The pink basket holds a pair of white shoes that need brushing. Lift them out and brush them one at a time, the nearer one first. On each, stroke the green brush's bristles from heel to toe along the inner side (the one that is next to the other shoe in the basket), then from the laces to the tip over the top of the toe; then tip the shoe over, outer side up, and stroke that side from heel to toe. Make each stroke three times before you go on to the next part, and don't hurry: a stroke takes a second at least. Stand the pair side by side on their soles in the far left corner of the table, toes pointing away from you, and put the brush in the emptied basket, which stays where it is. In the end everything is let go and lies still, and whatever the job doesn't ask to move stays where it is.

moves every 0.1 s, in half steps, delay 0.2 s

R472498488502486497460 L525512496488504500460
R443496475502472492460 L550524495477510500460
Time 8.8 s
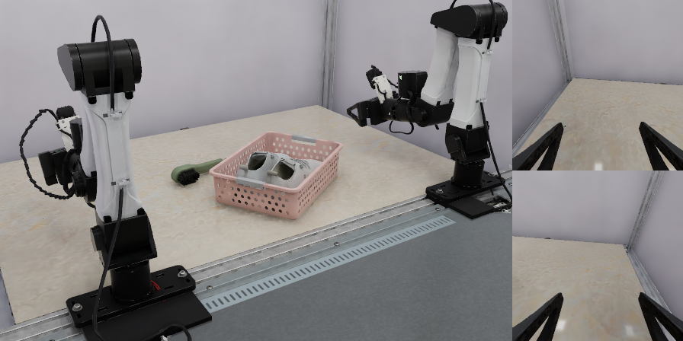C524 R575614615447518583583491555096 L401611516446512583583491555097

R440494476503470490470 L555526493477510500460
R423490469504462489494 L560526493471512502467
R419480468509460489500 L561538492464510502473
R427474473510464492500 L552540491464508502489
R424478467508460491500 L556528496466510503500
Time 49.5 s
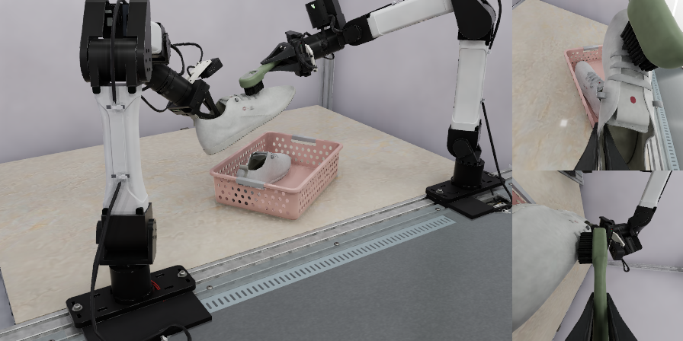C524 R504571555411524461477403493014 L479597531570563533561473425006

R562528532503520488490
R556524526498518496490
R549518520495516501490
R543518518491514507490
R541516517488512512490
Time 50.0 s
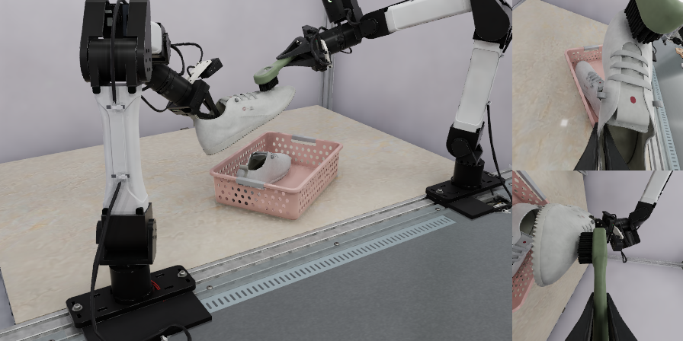C524 R513569559409526469476404490014 L479598532569564534561473425006

R541516517486512515490
R540512514485510517490
R540510512484510519490
R538510511484508519490
R546514513481510517490
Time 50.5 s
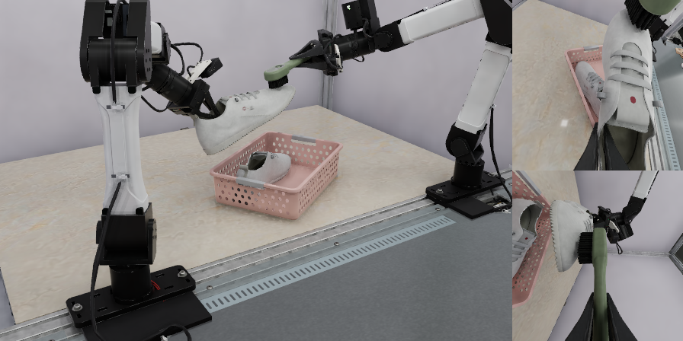C524 R520570562405516474484401495014 L479597532570563534561473425006

R551518516480510514490
R526486522485508503490
R495452527489504491490
R454448515495498485490
R431466503498494480490
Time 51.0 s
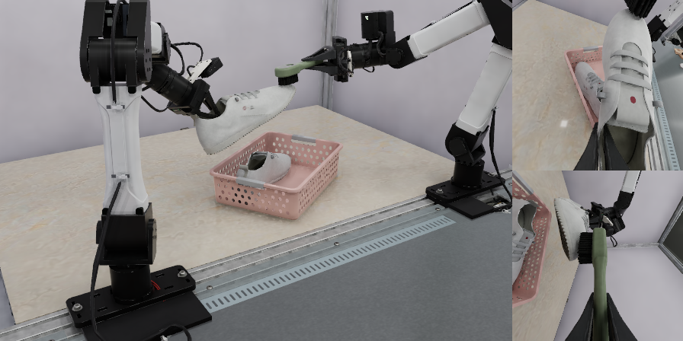C524 R527570565403506478493400503014 L479597532570563533560473425006

R434522494493496473490
R431562480493492465490
R430564477496494467490
R436548478500494472490
R435548473503490476490
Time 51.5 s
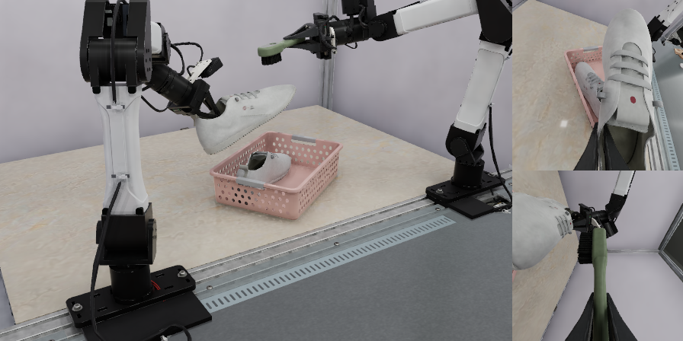C524 R515559564405511471489401499014 L479597532570563533560473425006

R435550469504488477490
R442550473504488481490
R478572475500494481490
R514592480499498483490
R528584488497502485490
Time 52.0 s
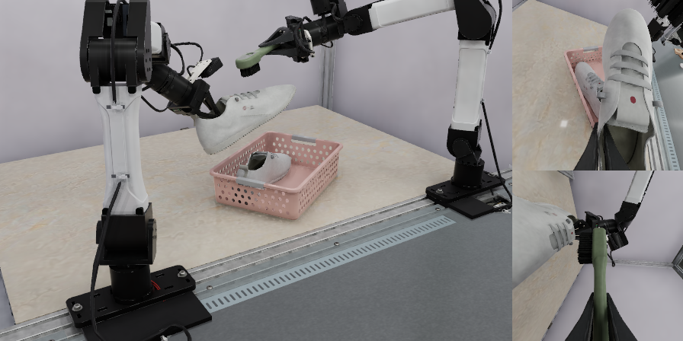C524 R502563557410519462482402494014 L479597532570563533560473425006

R538574499500504481490
R542546511503508483490
R554546518504512477490
R561546527506516474490
R563536530507518481490
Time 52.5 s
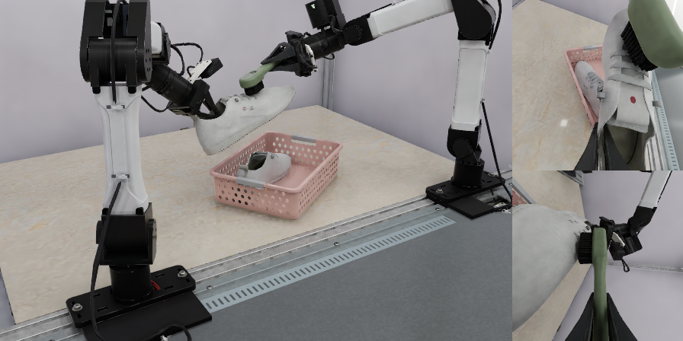C524 R504571555411524461477403493014 L479597531570564533561473425006

R563526530504520489490
R557524525498518496490
R550518522495516501490
R543520521491514507490
R538516518488512512490
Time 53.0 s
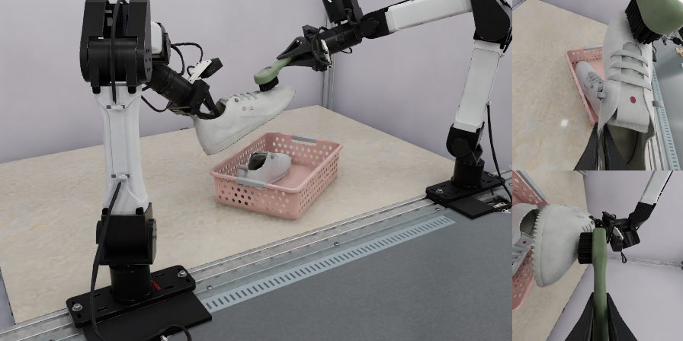C524 R513569559409526469476403490014 L479597532569564534561473425006

R540516514485512514490
R540514514484510516490
R541512513484510516490
R540510512484510519490
R546514513482510515490
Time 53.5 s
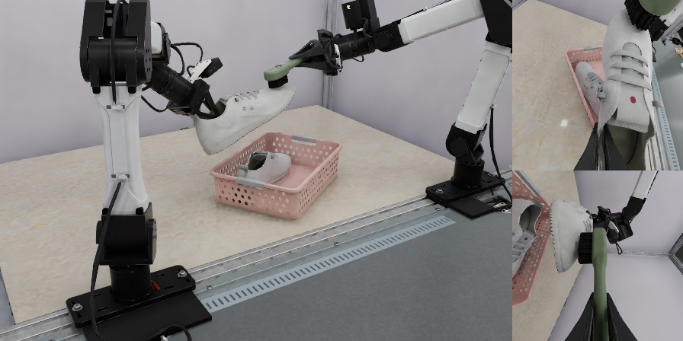C524 R520570562405516474484401495014 L479597532570563534560473425006

R552518514480510514490
R518484525485508503490
R481448528490504489490
R471448522493500489490
R479476516492500486490
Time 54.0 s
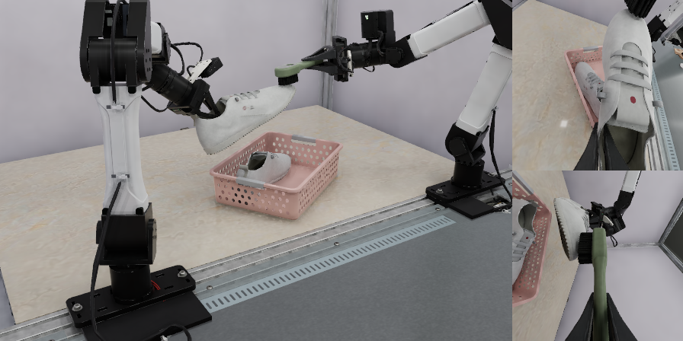C524 R527570565403507478492400503014 L479597532570563533560473425006

R497538505488502481490
R499560502484502479490
R499548502489502484490
R498542503489502487490
R498538503490502489490
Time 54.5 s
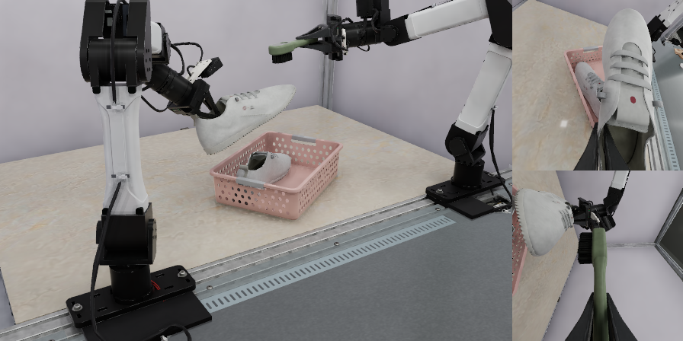C524 R524560568403507478492400502014 L479597532570563533560473425006

R501530503493502491490
R502520501496502495490
R502508501
hold
hold
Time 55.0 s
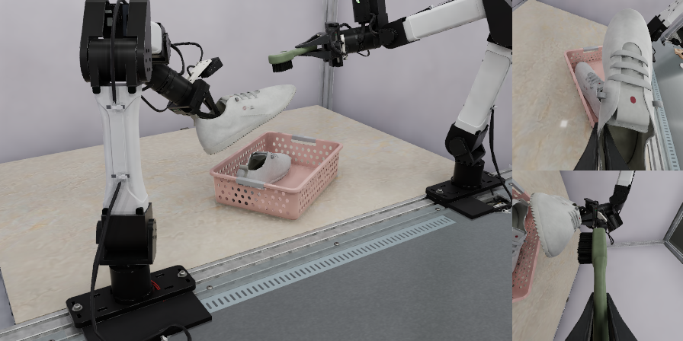C524 R524565568403512478487401506014 L479597532570563533560473425006

hold
hold
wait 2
R476488505501500505490 L499506509486494492494
R453482509502502508490 L497512517472490484494
R433478516502502508490 L495518525461486475494
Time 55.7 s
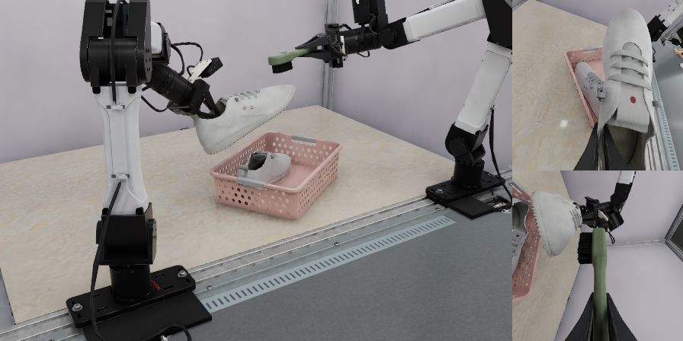C524 R524565568403512479486401506014 L479597532570563533560473425006

R422468521505502512490 L495532527451484469494
R424456527509500512490 L496540519443484466494
R427456525512500512490 L496536514441486463494
R428468520513496505490 L490526513443486462494
R428480516514492499490 L486520512444484460494
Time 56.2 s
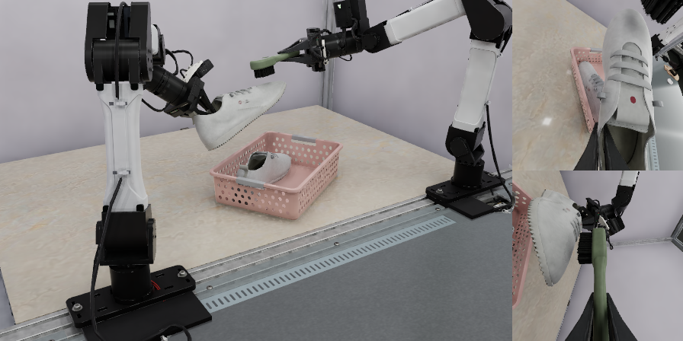C524 R512568571403513478485401508014 L477599538574560530563453438006

R429488514516490496490 L479518511443484459494
R430496512516488493490 L477514512441482458494
R433500511514488492490 L474512513441482458494
R433500511514488492490 L472510512442482457494
R431498510513488494490 L472508512442482457494
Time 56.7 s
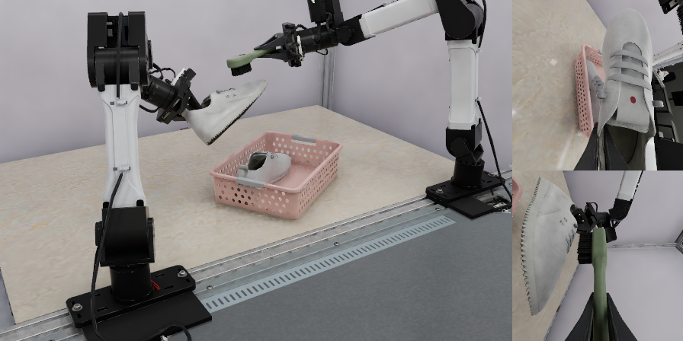C524 R498567574405516475483401501014 L471600544582553524558428461006

R432496509512490495490 L473508514441482454494
R430494508511490497490 L475508518441482454494
R429494509510492499490 L479508520440482453494
R428492511509494501490 L480510523441484454494
R430494512508498502490 L483512525443484455494
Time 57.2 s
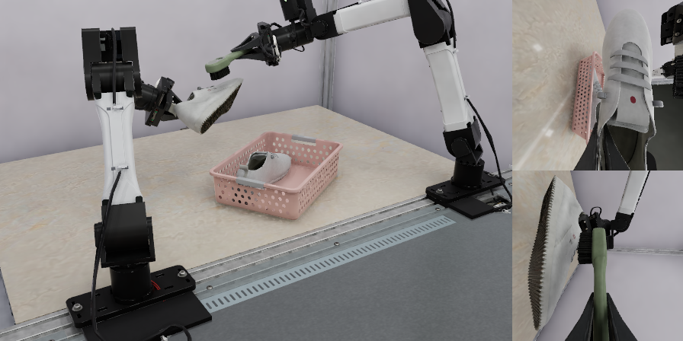C524 R484568577407521471479402494014 L463600551587542524546412488006

R436494502510500503490 L487514522455488462494
R441490490511502504490 L490518517463490469494
R456484465514504504490 L497512510475494476494
R466478447517504503490 L501510503482496480494
R480476456514502504490 L505508496484498484494
